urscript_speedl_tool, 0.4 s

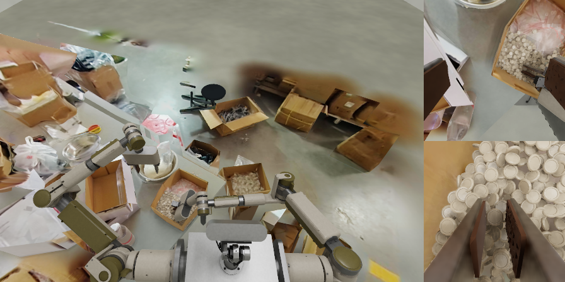R -178 1150 448, -52 85 7, 23 6 97, 16. L -292 886 550, 1 100 2, 100 -1 -1, 84. Camera 1197, 2 77 64, 100 -2 0

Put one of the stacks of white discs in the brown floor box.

speedl(in_tool([0.001, 0.000, 0.001, 0.00, 0.00, 0.01]), a=5) # right
rq_move(247) # right
speedl(in_tool([0.000, 0.000, 0.000, 0.00, 0.00, 0.00]), a=5) # left
rq_move(0) # left
